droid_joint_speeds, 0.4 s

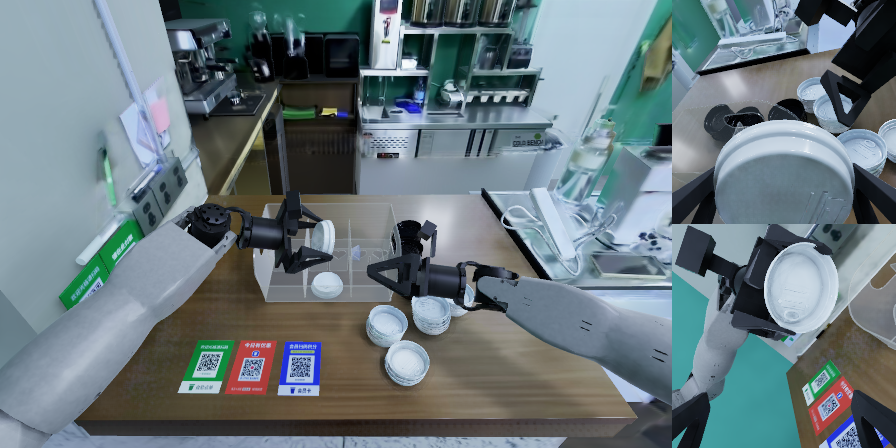R joints -56 -51 74 96 -109 -19 33, 598 -11 211, 17 98 3, 65 -9 -76, 89. L joints 42 43 -39 -91 29 10 54, 665 82 232, 24 -91 -33, -94 -14 -30, 80. Torso joints -91. Base. Camera 155 60 635, 81 0 -58, 0 -100 0

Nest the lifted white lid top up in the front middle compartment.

[-0.02, -0.24, 0.08, 0.20, 0.30, -0.11, -0.17, 0.00, 0.34, -0.09, -0.24, 0.24, -0.29, 0.25, 0.19, 0.17, 0.000, 0.000, 0.000, 0.000]
